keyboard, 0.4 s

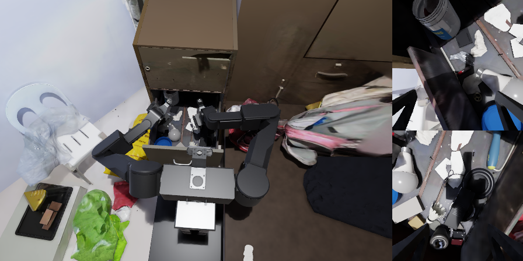R 48 1055 598, -10 96 25, 94 1 35, 73. L -191 1072 664, 5 82 58, 76 34 -55, 99. Camera 1278, 1 89 46, 100 -1 0

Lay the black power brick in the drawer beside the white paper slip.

R> a5 f36 w5 i3 e3 j2 x1 L> x1
